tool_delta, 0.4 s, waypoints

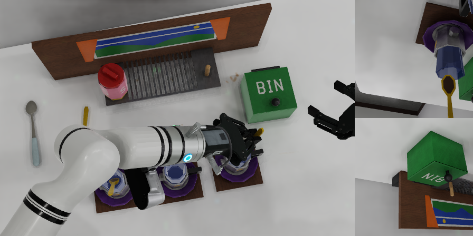R 261 719 250, -61 42 67, -74 0 -67, 61. L 131 747 192, 77 60 22, -37 12 92, 8. Camera 929, 0 96 29, 100 0 0

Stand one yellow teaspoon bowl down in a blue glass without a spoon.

R500500500500500500499 L511503508500500501492
